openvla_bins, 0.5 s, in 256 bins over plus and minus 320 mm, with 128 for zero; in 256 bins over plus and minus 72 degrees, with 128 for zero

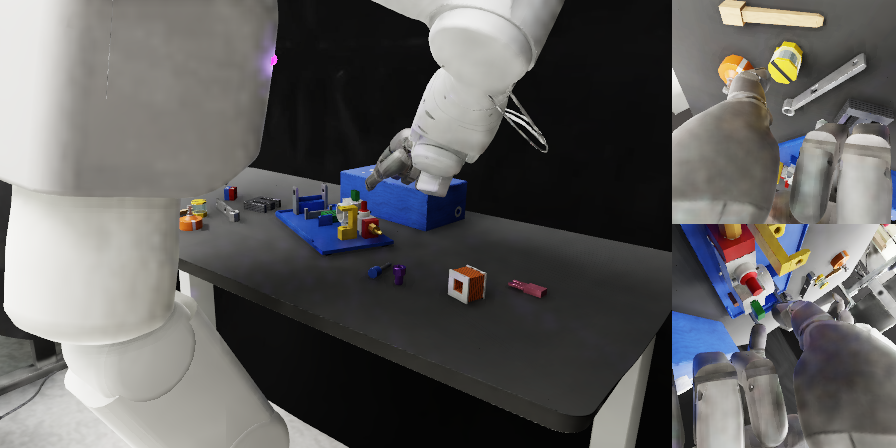R 65 -72 1039, -59 65 48, -37 32 -87, 17, tips -39 -86 193, -36 -108 192, -19 -80 97, 0 -82 92, 20 -87 81. L -287 -94 1223, 2 99 15, 93 -7 36, 70, tips -52 62 200, -51 143 200, -17 78 100, 1 80 93, 21 82 84. Camera 347, 0 -95 -30

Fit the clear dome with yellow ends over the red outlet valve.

128 128 128 128 128 128 51 128 128 128 128 128 128 128 128 128 128 128 128 128 128 128 124 129 121 126 133 126 189 128 128 128 128 128 128 128 128 128 128 128 128 128 128 128
